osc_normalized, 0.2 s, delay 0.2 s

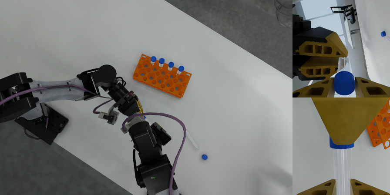R 193 -88 185, 37 20 -91, 92 -23 33, 13. L 208 -31 181, -23 -97 -7, 20 2 -98, 20. Camera 211 -50 971, 8 5 -100, 55 -84 0

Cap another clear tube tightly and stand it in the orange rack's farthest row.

[0.000, 0.000, 0.000, 0.000, 0.000, 0.000, 1.00, 0.000, 0.000, 0.000, 0.000, 0.003, -0.004, 0.63]
